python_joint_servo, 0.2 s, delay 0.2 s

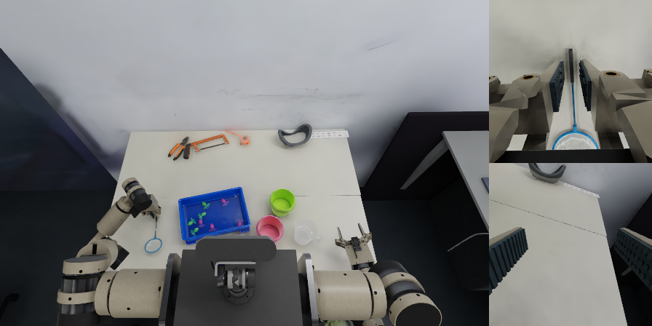R joints 47 -94 79 117 -60 -10 -146, 294 -438 113, 94 1 -35, 12 -95 28, 76. L joints -112 -73 129 -116 -31 120 -55, 371 412 29, 0 0 -100, 10 -100 0, 15. Camera -91 -26 1241, 52 2 -85, 1 -100 -2
right.servo_j([0.828, -1.645, 1.373, 2.041, -1.053, -0.166, -2.543])
right.gripper.move(0.076)
left.servo_j([-1.952, -1.270, 2.245, -2.024, -0.538, 2.088, -0.963])
left.gripper.move(0.015)

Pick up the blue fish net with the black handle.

right.servo_j([0.827, -1.640, 1.374, 2.039, -1.065, -0.165, -2.530])
left.servo_j([-1.947, -1.255, 2.261, -2.019, -0.542, 2.062, -0.971])
